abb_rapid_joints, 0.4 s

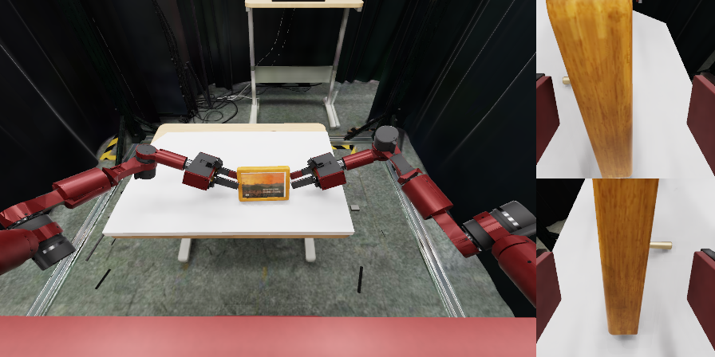R joints 157 -76 -135 -44 -63 -82 123, 604 -87 73, -13 94 -32, 93 0 -36, 57. L joints -133 -75 147 -50 58 -66 -101, 594 105 81, -13 -94 -31, -93 1 36, 57. Torso joints 473. Base. Head 0 48. Camera 95 0 648, 67 0 -75, 0 -100 0
T_ROB_R: MoveAbsJ [156.8,-76.2,-135.4,-44.5,-63.5,-82.3,123.3], vmax, fine, tool0;
T_ROB_R: g_MoveTo 56.6;
T_ROB_L: MoveAbsJ [-132.6,-74.9,146.8,-50.1,58.0,-66.2,-101.1], vmax, fine, tool0;
T_ROB_L: g_MoveTo 56.5;
Set_torso [472.5];
Set_base [0.0,0.0,0.0];
Set_head [0.0,47.9];

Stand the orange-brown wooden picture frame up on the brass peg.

T_ROB_R: MoveAbsJ [157.8,-71.9,-129.6,-47.2,-65.4,-88.3,126.9], vmax, fine, tool0;
T_ROB_R: g_MoveTo 56.8;
T_ROB_L: MoveAbsJ [-134.3,-69.9,144.2,-53.1,57.8,-70.5,-104.0], vmax, fine, tool0;
T_ROB_L: g_MoveTo 56.8;
Set_base [-0.1,0.0,0.0];
